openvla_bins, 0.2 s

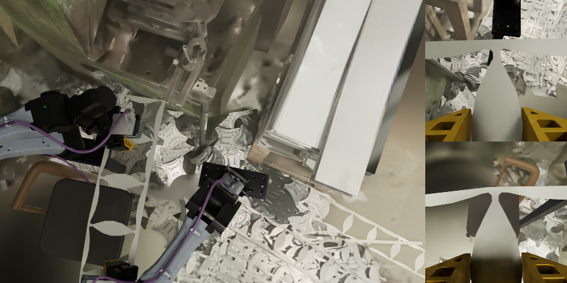R -267 339 1013, -68 -11 73, 15 -99 -1, 36. L -215 -12 1081, 61 33 72, -13 94 -31, 35. Camera 1969, 0 -17 -98

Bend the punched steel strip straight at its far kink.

128 128 127 128 128 128 0 129 128 129 127 128 128 0
